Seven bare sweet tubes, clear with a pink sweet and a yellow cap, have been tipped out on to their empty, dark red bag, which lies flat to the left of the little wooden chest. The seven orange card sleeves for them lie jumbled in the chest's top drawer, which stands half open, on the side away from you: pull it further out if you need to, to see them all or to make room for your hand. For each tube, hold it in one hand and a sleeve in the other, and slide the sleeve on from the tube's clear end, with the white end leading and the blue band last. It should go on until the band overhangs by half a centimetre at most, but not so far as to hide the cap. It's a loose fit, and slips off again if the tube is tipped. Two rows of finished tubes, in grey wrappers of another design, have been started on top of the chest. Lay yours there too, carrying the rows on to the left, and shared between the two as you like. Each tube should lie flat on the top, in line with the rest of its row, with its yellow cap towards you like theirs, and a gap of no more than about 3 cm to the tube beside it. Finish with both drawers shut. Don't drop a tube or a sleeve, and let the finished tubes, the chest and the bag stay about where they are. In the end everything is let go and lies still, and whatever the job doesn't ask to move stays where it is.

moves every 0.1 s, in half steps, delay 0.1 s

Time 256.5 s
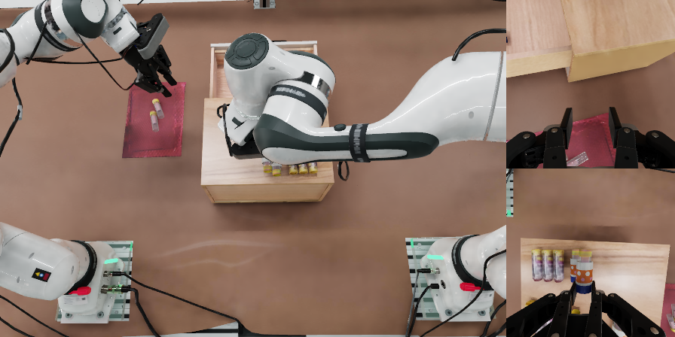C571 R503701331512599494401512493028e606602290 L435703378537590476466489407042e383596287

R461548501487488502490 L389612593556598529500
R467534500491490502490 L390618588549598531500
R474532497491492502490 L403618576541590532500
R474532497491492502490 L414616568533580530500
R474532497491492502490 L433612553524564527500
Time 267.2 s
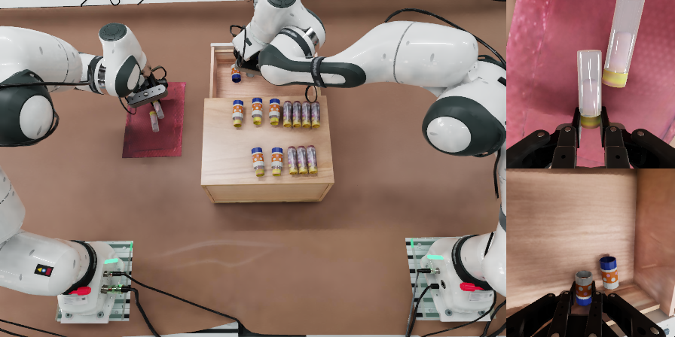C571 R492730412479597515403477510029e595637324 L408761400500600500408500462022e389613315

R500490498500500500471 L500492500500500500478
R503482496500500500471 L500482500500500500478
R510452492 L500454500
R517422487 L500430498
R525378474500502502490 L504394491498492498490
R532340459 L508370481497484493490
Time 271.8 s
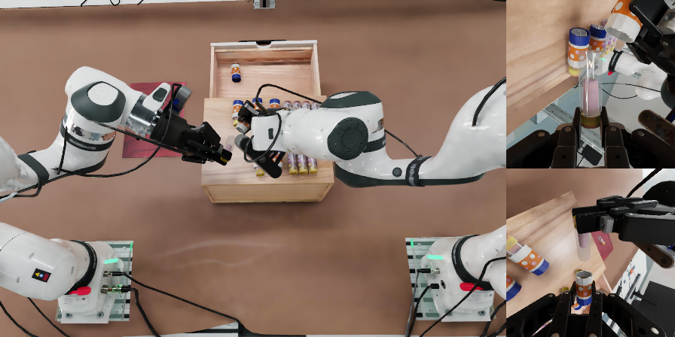C571 R489691345449574544436433539029e619594279 L481687318584543467551417522022e378592252

L496498497
L496498497
L496498497
L496498497
L496500497
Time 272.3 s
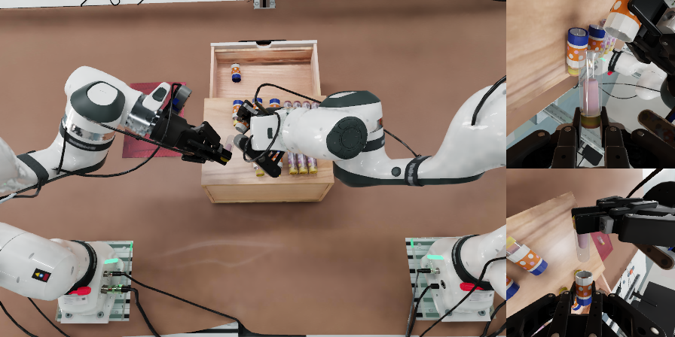C571 R489691345449574544436434539029e618594279 L481686318584543467551417522022e378592252

L496502497
L498502498
hold
hold
hold
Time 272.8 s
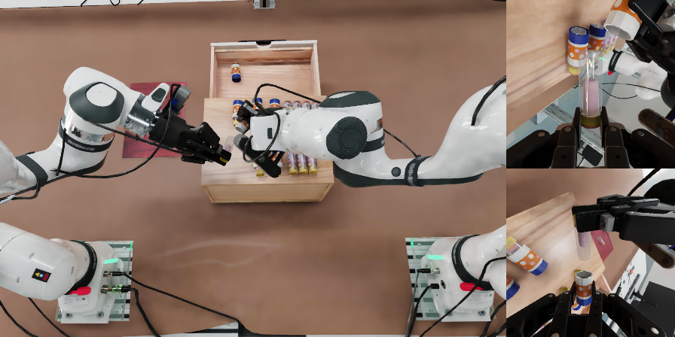C571 R489691345449574544436434539029e618594279 L481686318584543467551417522022e378592251

L503500505
L506502509
L512502514
L512502514
L515502519
L518502522
L522504526
L522506524
L522508526
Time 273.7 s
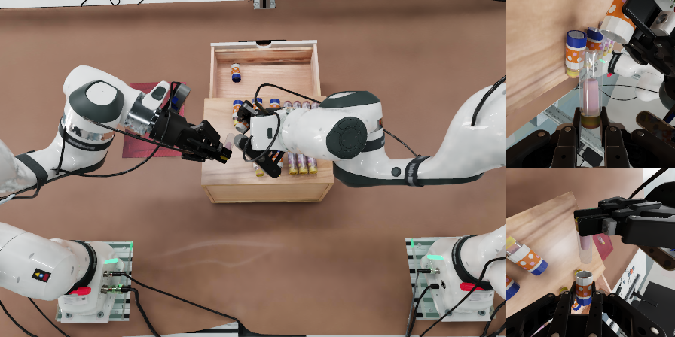C571 R489691345449574544436434539029e618594279 L481686319584543468551417521022e378592252

L524510527
L525510531
L523510529
L523510529
L523510529
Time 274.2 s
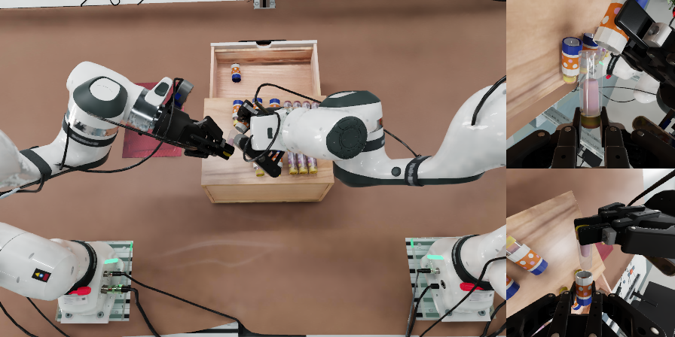C571 R489691345449574544436434539029e618594279 L483686322585543468551417522022e379591254

L525510531
L522510526
L521510528
L521510530
R499500496 L522508533
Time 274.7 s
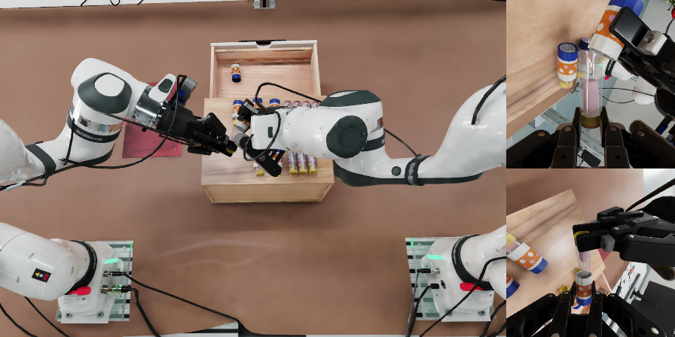C571 R490691346450574544436434539029e618594279 L485686323585543468551416522022e380591257

R497500493 L524506533
R498500491 L526504533
R496498491 L527500531
R494498491 L527498531
R494498491 L525500529502504500490
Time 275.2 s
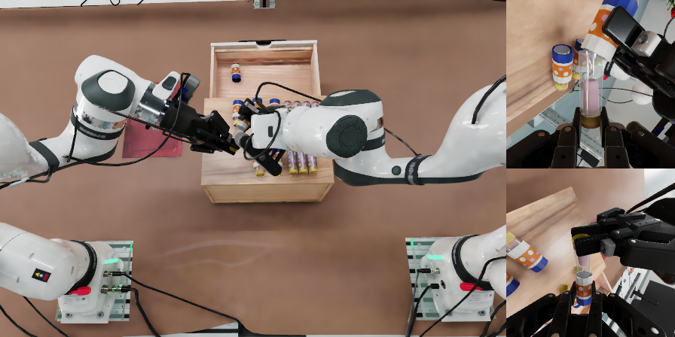C571 R490691346450575544436434539029e618594279 L487684324584543467551417522022e380591258

R497498493 L522502526504506499490
R497500493 L518506526511512496490
R497500493 L515508527518520491490
R497500493 L511512528523526488490
R497500493 L509514530523528486490
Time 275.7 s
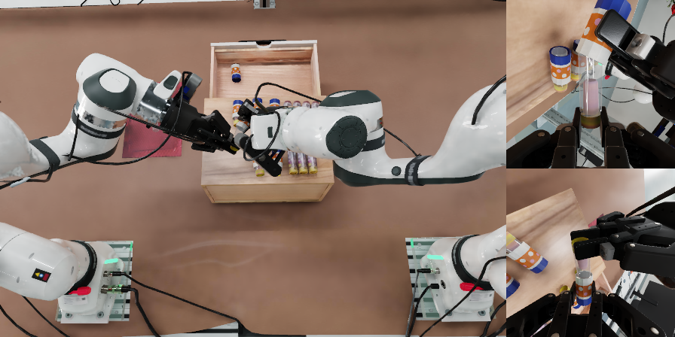C571 R490691346450575544436434539029e618594279 L487685324583544466551415515022e381591259

R497498493 L506512532523528484490
R495498493 L504512533521528484490
R495498493 L504512533519528483490
R495498493 L504512535519528483490
R495498493 L504512533515524486490
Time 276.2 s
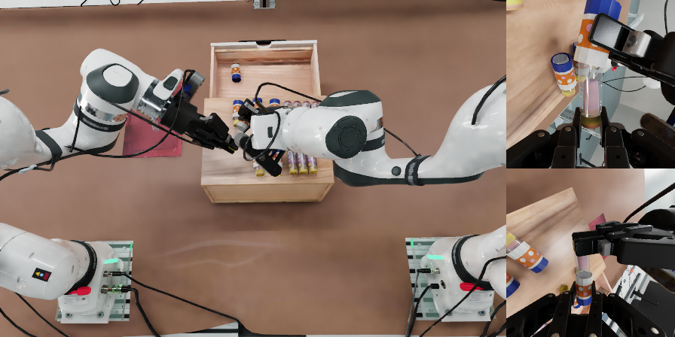C571 R490691346450575544436434539029e618594279 L485688326582543461545411496022e382591265

R495498493 L504512535515524486490
R495498493 L502512535517524487490
R495498493 L500512535515524486490
R497498495 L502510535512520488490
L504510535510518490490
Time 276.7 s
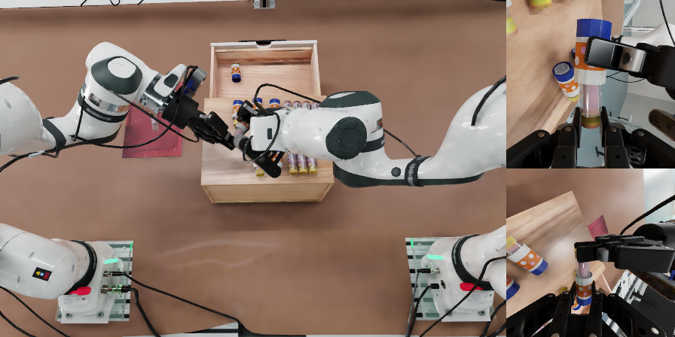C571 R489691344449574543436434538029e618594279 L485689329580542458539409484022e384592271

R507502507 L503512529508518491490
R506502509 L505512529503516494490
R506502509 L505510527501514496490
R506502509 L505510525501512496490
R507502507 L502510521501510496490
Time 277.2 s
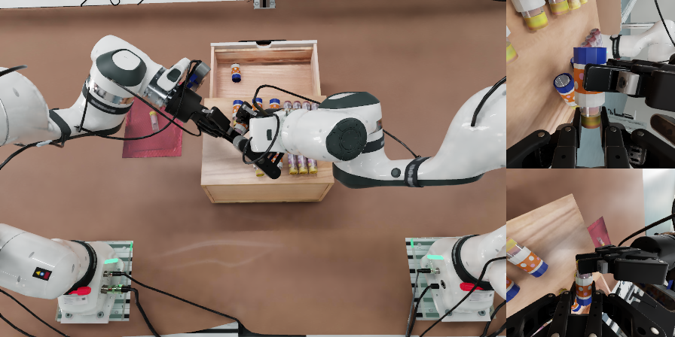C571 R489691345449574543436434538029e618594279 L487689332580542457537409481022e385593274

R506502503 L501510518501510496490
L499510514501510496490
L498510512501510496490
L498508512500510498490
L498508512500510498490
L498508512500510498490
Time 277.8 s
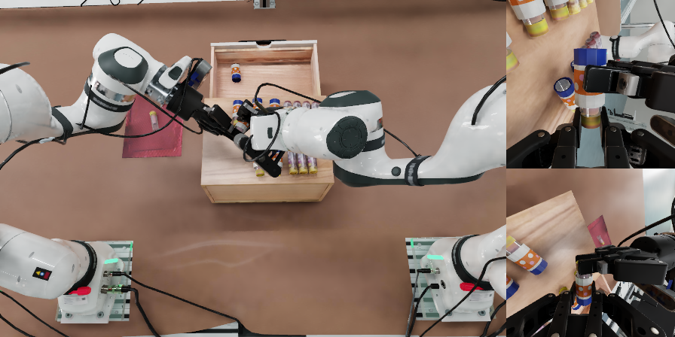C571 R489691345449574544436434539029e618594279 L487689333580542457537409480022e386593276

L498508512499508496490
L498508510498506498490
L497508506
L496506501
L496504499
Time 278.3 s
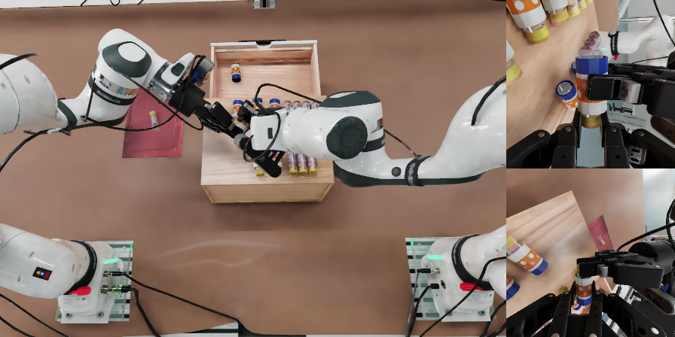C571 R490691345449574543436434539029e618594279 L487690335579540453534408480022e386594280

L494502497
L494502497
L494502497
L494502497
L494502497
L494502497
L494502497
L494502497
L494500497502498500514
L494500499502498500514
L485496503502498500514
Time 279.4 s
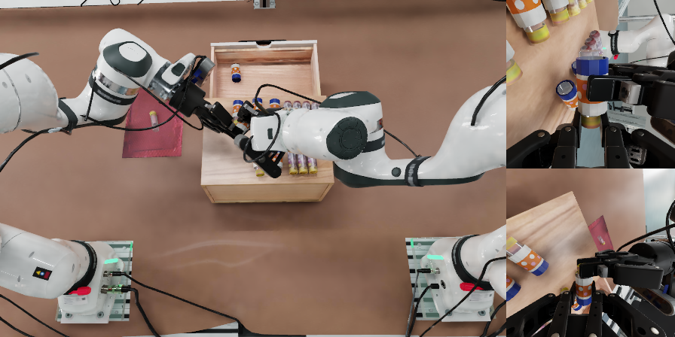C571 R489691345449574543436434539029e618594279 L487690334578540453534408480026e386594280

L476490510502498500509
R500500498501496492490 L453480524510504500500
R500502490501492484490 L431472534517508497500
R497506473499482461490 L402482555545524496500
R495508458495472440490 L387492571570538495500
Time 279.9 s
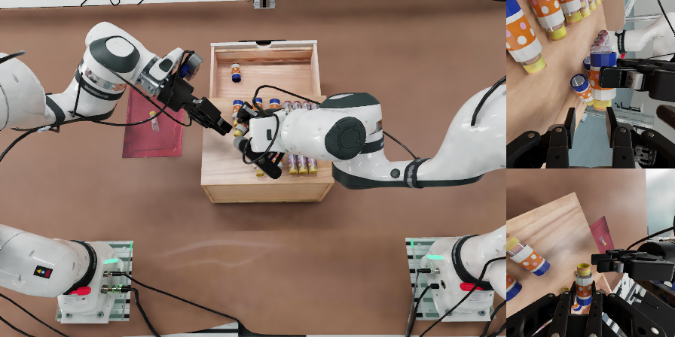C571 R490692344453578542431438537029e618594278 L475690340576547455535412469036e384593278

R488508443491462427490 L380506586592556495500
R480506433486454422490 L381516592603570494500
R472516434478450423490 L384530599606582499506
R461534436467448423490 L390540600603590503506
R454556443460450428490 L394556599599598506506
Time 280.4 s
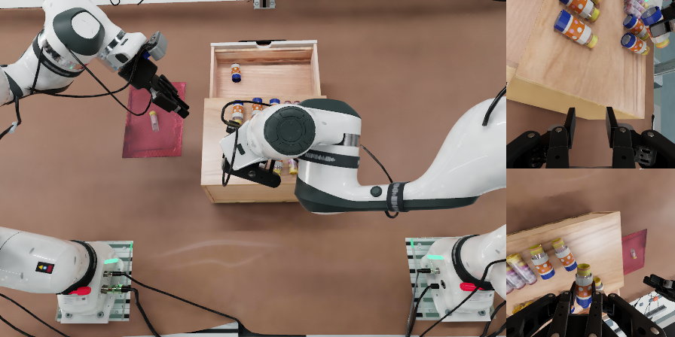C571 R494690332489594533403482517029e612597278 L447696357557575465507454412041e381593276

R447570447457452433490 L399566595592604509500
R448582462460464452490 L402584592583612515500
R452584471467474470490 L404598590574616520500
R462578483475484483490 L409614585563618524500
R474564489481490490490 L413622584554618528500
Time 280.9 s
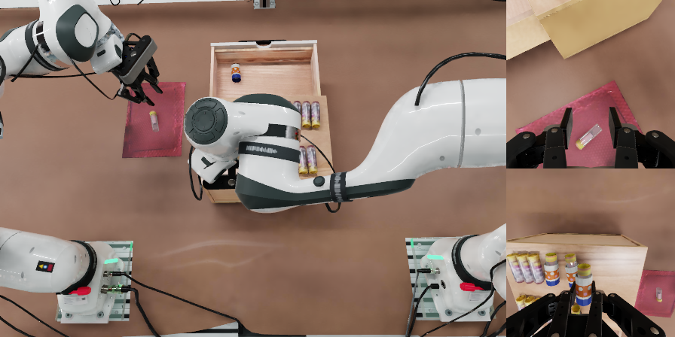C571 R489700325513597519401513498029e598605287 L423710375526595485442503419042e381594280

R481546490485494495490 L423626573540606528500
R483536493489494496490 L435626565531596528500
R483526493488494498490 L454624551520574522500
R483526493490494498490 L470624539513558519500
R483524493490494498490 L487610526506538511500
